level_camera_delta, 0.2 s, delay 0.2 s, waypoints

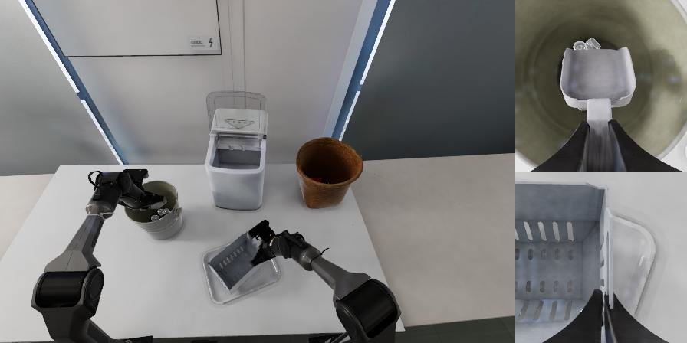R 36 844 356, -31 89 32, 74 1 68, 3. L -367 722 454, -1 96 29, 100 1 2, 17. Camera 939, 1 76 65, 100 -2 0

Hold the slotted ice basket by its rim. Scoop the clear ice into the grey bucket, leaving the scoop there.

R502501500500501500497 L498573531484501499483
